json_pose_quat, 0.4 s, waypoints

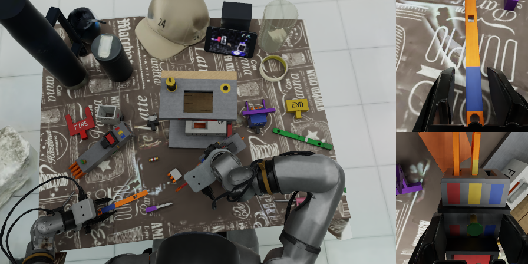R 257 -30 104, 33 7 -94, 75 59 31, 44. L 133 261 10, 34 -72 -61, -91 -41 -3, 30. Camera 103 1 873, 27 2 -96, 1 -100 -2
{"right": {"position": [0.257, -0.030, 0.104], "rotation": [0.134, 0.443, 0.880, 0.106], "gripper": 0.044}, "left": {"position": [0.133, 0.261, 0.010], "rotation": [0.231, 0.749, -0.494, 0.376], "gripper": 0.030}}

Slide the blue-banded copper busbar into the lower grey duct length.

{"right": {"gripper": 0.000}, "left": {"position": [0.132, 0.258, 0.008], "rotation": [0.236, 0.749, -0.494, 0.373], "gripper": 0.000}}
